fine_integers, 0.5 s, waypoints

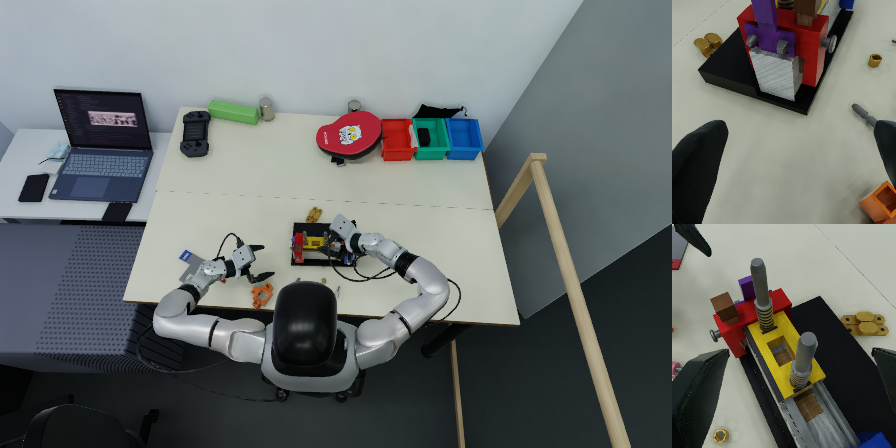R 333 -21 147, 38 76 -53, 89 -45 0, 81. L 274 157 89, 44 -79 -43, -89 -45 -9, 81. Camera -155 -40 1126, 48 0 -88, 3 -100 2
33255,-2149,14679,-20208,-12472,-11227,8100,27448,15747,8934,19267,-12663,12889,8051

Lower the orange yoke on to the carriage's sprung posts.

33248,-2153,14655,-20211,-12476,-11238,8178,13587,19612,5095,21872,-6447,16632,8178
